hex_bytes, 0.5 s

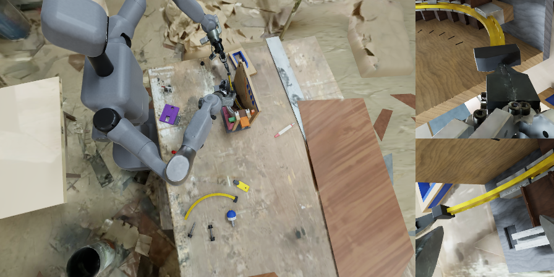R 122 986 585, 34 64 69, 1 73 -69, 80. L 137 1001 711, 42 45 -79, 5 86 51, 0. Camera 1088, 1 96 26, 100 -1 0

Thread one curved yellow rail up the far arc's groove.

8008008008008008001808388238B58457F27EAFFF
